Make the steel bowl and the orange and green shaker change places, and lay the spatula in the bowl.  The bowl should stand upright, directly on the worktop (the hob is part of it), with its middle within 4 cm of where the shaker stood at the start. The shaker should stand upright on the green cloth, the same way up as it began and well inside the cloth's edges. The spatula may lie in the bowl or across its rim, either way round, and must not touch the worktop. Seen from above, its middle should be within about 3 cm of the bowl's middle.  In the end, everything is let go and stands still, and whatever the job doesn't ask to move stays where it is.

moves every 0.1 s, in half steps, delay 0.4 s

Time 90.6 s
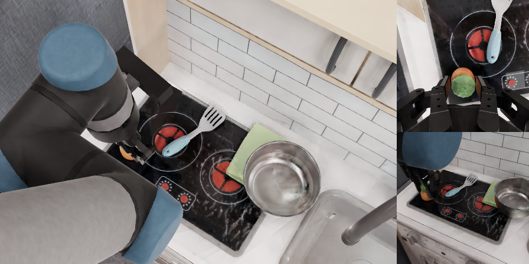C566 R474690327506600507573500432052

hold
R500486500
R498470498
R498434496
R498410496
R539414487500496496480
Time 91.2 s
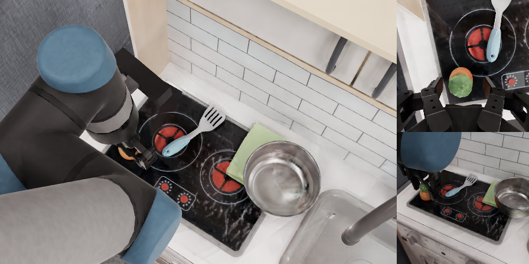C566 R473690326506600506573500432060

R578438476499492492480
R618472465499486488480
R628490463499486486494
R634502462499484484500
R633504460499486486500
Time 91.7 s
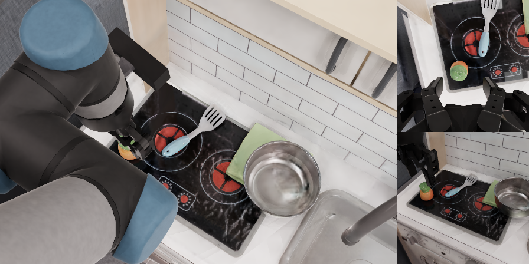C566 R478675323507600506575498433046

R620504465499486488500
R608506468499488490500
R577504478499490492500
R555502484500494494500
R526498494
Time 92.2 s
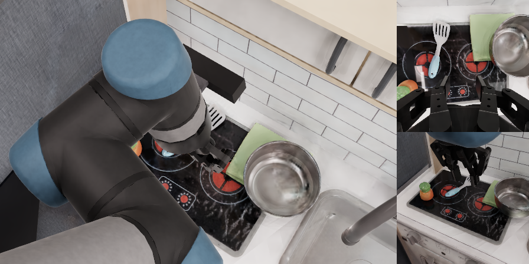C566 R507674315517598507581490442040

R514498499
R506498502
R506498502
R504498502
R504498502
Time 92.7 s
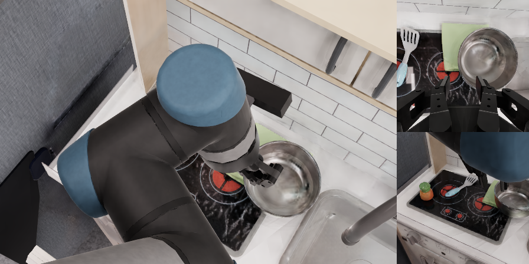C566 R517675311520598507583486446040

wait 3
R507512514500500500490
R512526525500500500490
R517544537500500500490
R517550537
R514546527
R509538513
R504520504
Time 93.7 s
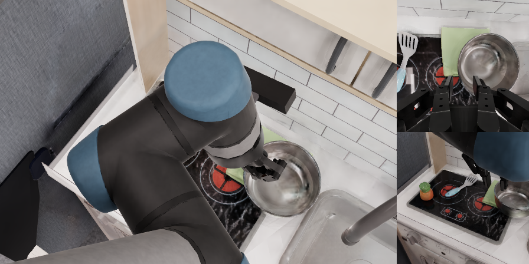C566 R520680316521598507583486446030

R500510502
hold
hold
hold
hold
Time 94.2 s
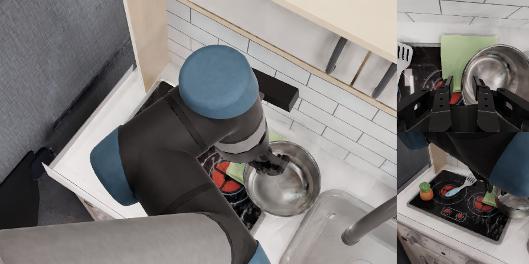C566 R522685319521598507583486446030

R498500498500500500470
R500500498500500500470
R500500498500500500470
R500498500500500500485
R498488500500500500494
R496478498500500500494
R479458491500500500494
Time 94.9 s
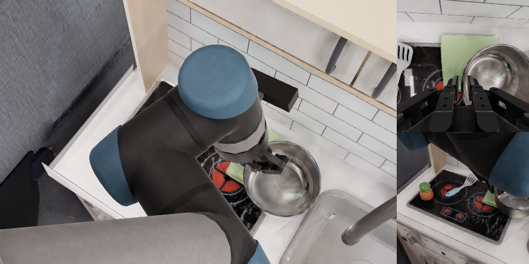C566 R522686319521598507583486446006

R465446483
R431454467
R410474454
R402502451
R412516454
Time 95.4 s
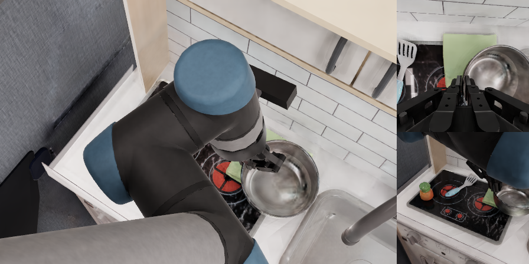C566 R517679316521598507583486446006

R440526468
R460524479
R483514491
R492506495
hold
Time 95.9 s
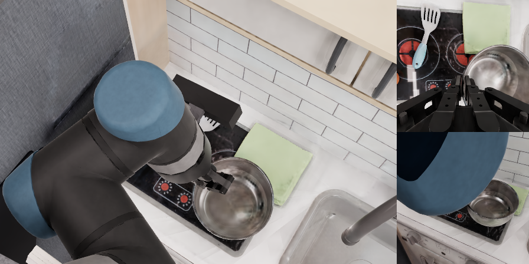C566 R499679307521598507583486446006

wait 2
R498512500
R498524502
R498528502
R500522502
R500510500500500500530
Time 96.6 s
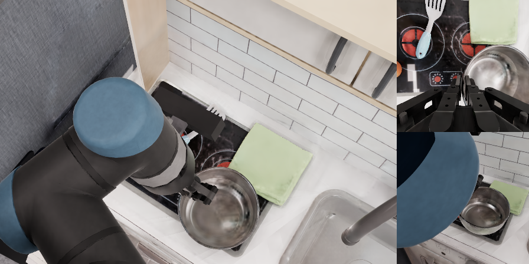C566 R498682307521598507583486446006

R500504500500500500530
R500500500500500500530
R500500500500500500520
R500500500500500500508
hold
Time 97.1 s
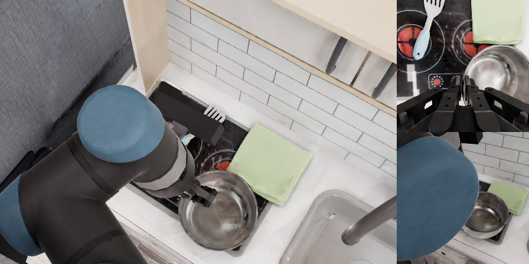C566 R498685307521598507583486446016

hold
R496484498
R492470497
R476438504
R465420511504500500500
R431438541514500501526
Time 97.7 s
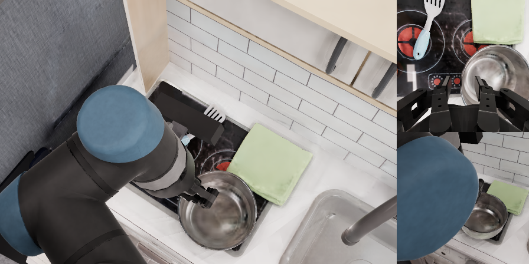C566 R497684307521598507583486446036

R406476565524498504526
R393506578527498506526
R403508571522498504514
R429506549514500503500
R450506534510500503500
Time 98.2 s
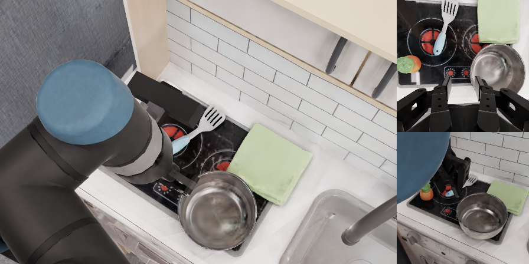C566 R486674312520597514583491445048

R479502514506500502500
R488502507
hold
hold
hold
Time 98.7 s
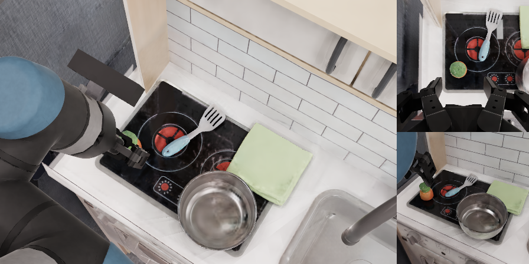C566 R471675323517595526584500445062

hold
R502514506500506500493
R505528512500512500493
R507548520500520500493
R508556523500522500500
R510556521500520500500
R509548519500516500500
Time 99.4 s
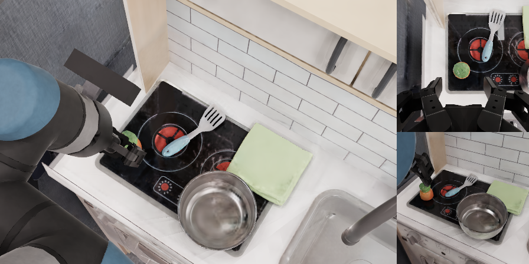C566 R471678324518595525581500441055

R509536513500510500500
R509530513
R507516508
R504506506
R502498504
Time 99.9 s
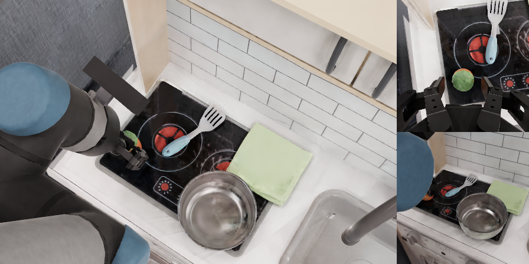C566 R473688328521595522573500432055

R502498502
R502498502
R502498502
R502498502
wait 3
R502498502500500500460
R502498500500500500460
R500498500500500500460
R500500500500500500460
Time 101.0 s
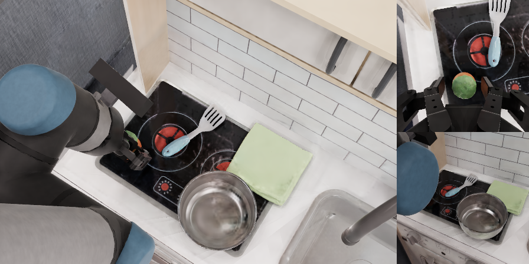C566 R473690328521595522573500432055

R500488500500500500466
R500476500500500500466
R520450501500500500466
R542436501
R590450501
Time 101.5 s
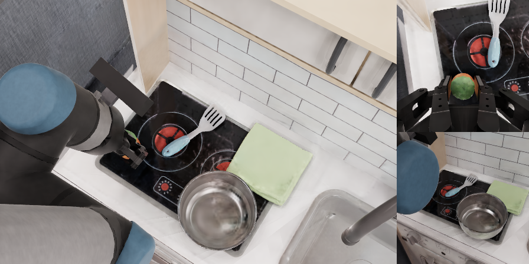C566 R474690328521595522573500431034

R622476501
R646496501
R646496501
R646498491
R645500481
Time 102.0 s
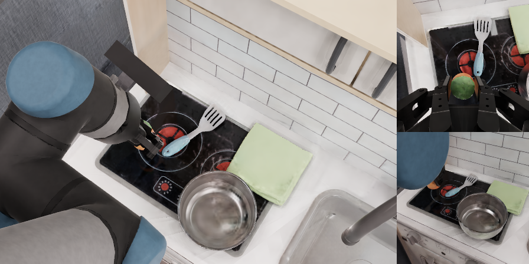C566 R487680328521595522573500431034

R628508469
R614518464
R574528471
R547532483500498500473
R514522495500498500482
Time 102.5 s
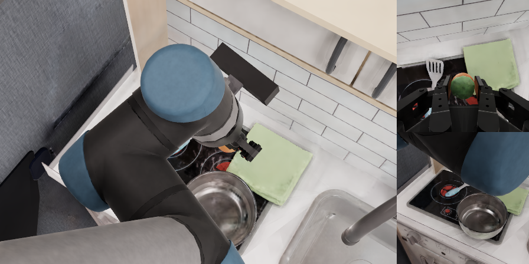C566 R519680326522595522573500431034

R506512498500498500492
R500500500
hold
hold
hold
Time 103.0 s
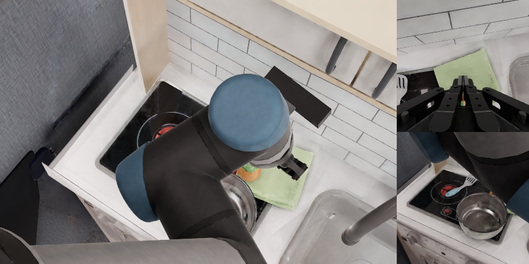C566 R530684322522595522573500432001

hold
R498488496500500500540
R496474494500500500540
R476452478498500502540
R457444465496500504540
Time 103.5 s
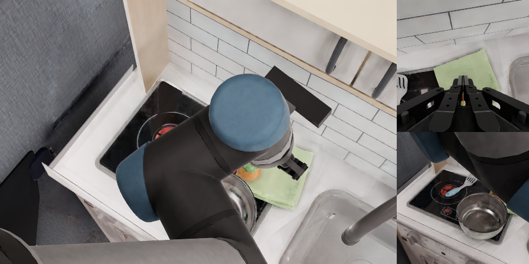C566 R530684322521595523573500432001

R440444452494500506540
R434456453492502507538
R447470460494500506525
R462480471494500504513
R483492485
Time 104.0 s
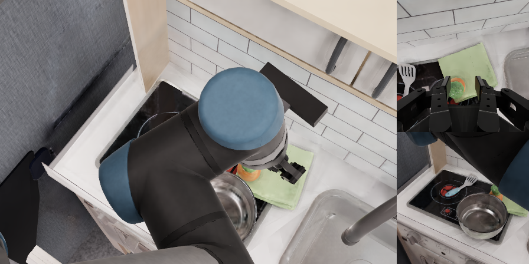C566 R524675317519596521573500432050

R492498495
hold
hold
hold
hold
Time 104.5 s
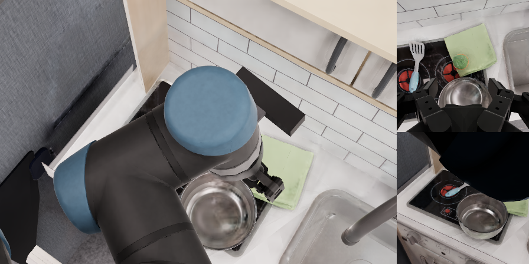C566 R516671311516597518573500432075

R503516508502502500483
R509530517502502498483
R518556529502500498483
R521570535
R520572529
R516564521
R511548511
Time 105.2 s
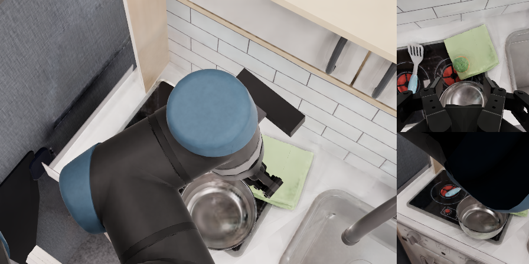C566 R518675313517597518573500432058

R509538509
R504518506
R504508504
hold
hold
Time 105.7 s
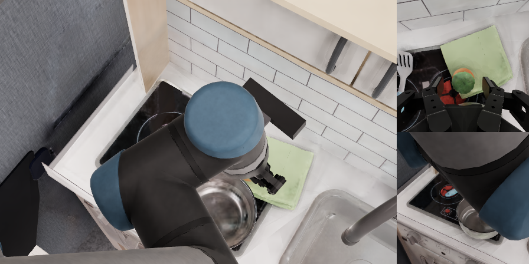C566 R521689318517597518573500432058

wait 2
R502498500502502500460
R500498500502500500460
R500498500502500500460
R498498500500500500460
R500486500500500500466
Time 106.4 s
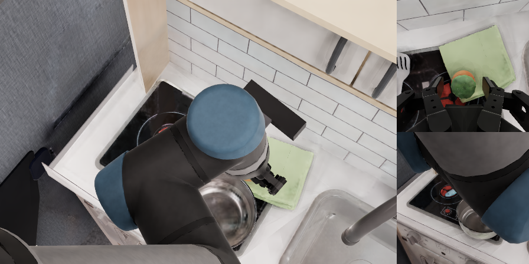C566 R521690318517597518573500432058

R502474500500500500466
R528474502500500498466
R553482506
R559498506
R548510504
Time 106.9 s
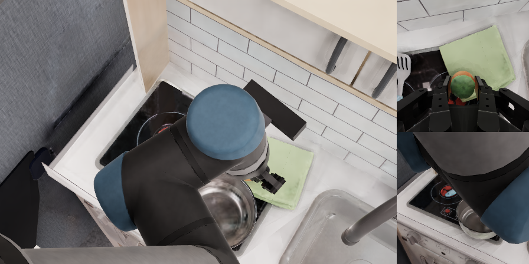C566 R521688318517597519573500432034

R524512500
R512506501
hold
hold
hold
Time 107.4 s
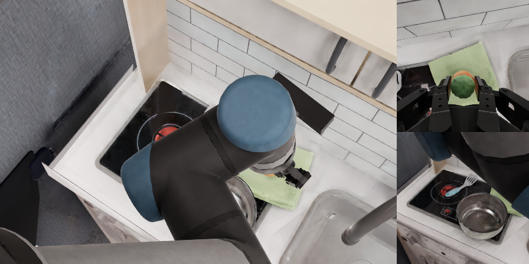C566 R531687319518597518573500431034

R500510500
R500518500
R500516500500500502526
R500506500500500502526
R500500500500500500526
R500500500500500500520
R500500498500500500508
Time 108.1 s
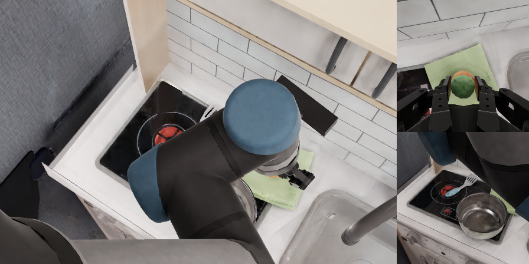C566 R531689319518597519573500431037

hold
hold
hold
hold
R491486493
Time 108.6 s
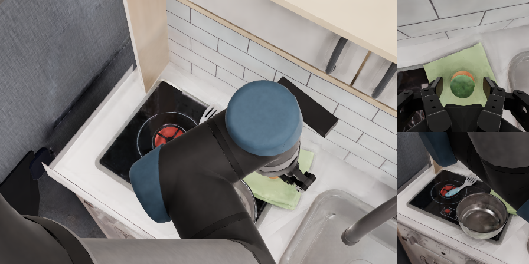C566 R531689319517597519573500431060

R485474485
R467444466
R459424455
R426424471498504502485
R404442499496510504485
R383480539494518506485
R380504557494522506500
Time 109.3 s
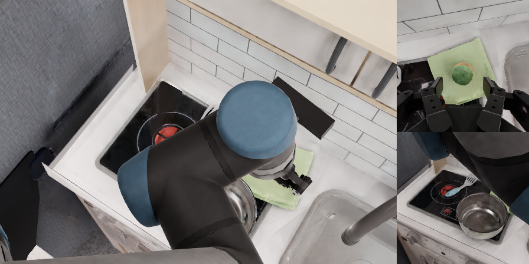C566 R525679313518597519573500431060

R385520567494522506500
R394518562494520506500
R427512545496514504500
R448508534496510504500
R479502516
